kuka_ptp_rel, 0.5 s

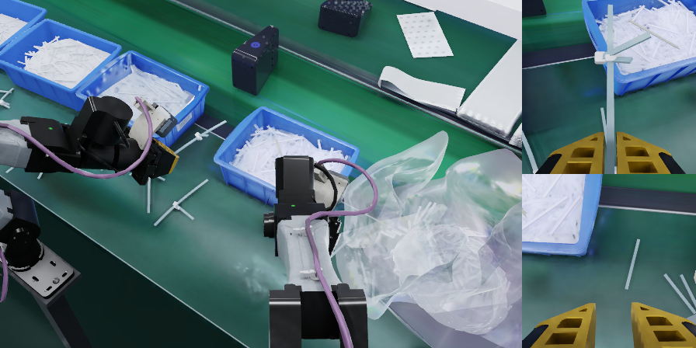R joints 38 85 55 -26 18 24, 320 -124 111, 60 8 -79, 15 -99 1, 21. L joints -29 56 26 -6 -7 -13, 280 180 123, 77 -28 -57, -27 -96 11, 4. Camera -191 -387 932, 51 39 -77, 60 -80 0

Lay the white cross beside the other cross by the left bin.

R: PTP_REL {A1 -0.38, A2 10.65, A3 -8.60, A4 20.16, A5 2.71, A6 3.28}
R: GRIP(21.8)
L: PTP_REL {A1 -1.04, A2 16.16, A3 -0.27, A4 2.19, A5 -4.41, A6 -3.47}
L: GRIP(0.0)
